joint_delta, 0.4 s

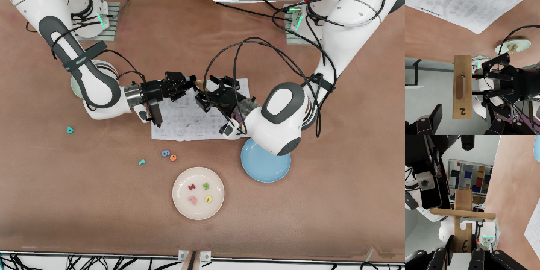R joints 5 30 25 -114 87 107 -62, 421 -13 251, -32 95 -4, 15 1 -99, 27. L joints -5 45 -30 -77 -45 90 -58, 453 23 293, -69 -62 -37, 64 -76 9, 66. Camera 876 25 1043, -31 0 -95, -1 100 0

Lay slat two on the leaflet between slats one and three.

R500500500500500500500473 L504486500477497512506501
